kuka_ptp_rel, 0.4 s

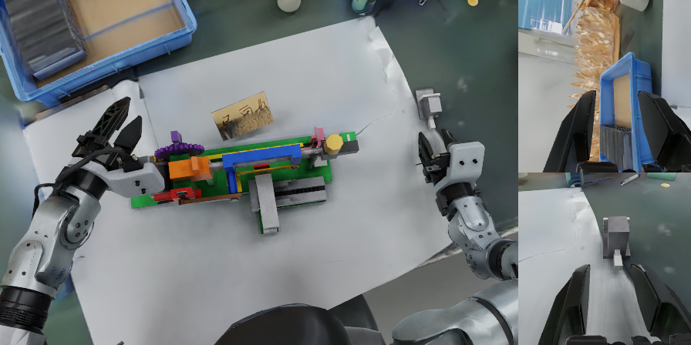R joints -26 -77 87 7 96 -59 -9, 261 -343 28, 92 -14 -35, -17 -99 -4, 34. L joints -94 83 -91 -2 -21 -13 -3, 391 114 199, 73 -61 -31, -40 -3 -91, 36. Camera 155 4 824, 17 -5 -98, -30 -95 0

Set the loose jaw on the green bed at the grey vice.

R: PTP_REL {A1 0.54, A2 0.16, A3 -1.08, A4 0.26, A5 -0.26, A6 0.38, A7 0.43}
R: GRIP(33.4)
L: PTP_REL {A1 1.12, A2 2.17, A3 -0.59, A4 0.93, A5 1.29, A6 -1.33, A7 2.02}
L: GRIP(36.0)
